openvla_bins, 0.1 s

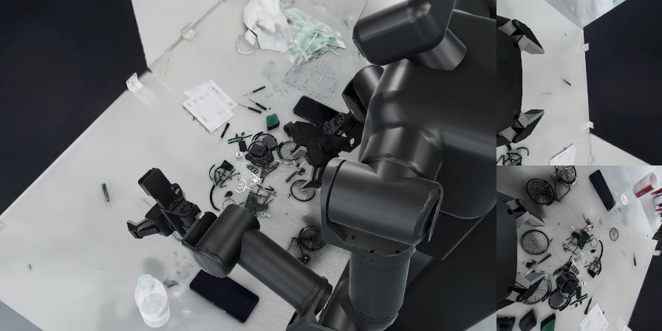R 133 20 1190, -52 55 65, -20 -82 53, 92. L -239 95 1057, -67 -11 74, 60 -66 45, 107. Camera 1071, 0 -55 -84

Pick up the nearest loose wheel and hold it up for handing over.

128 130 127 128 128 128 219 128 128 128 128 128 128 255
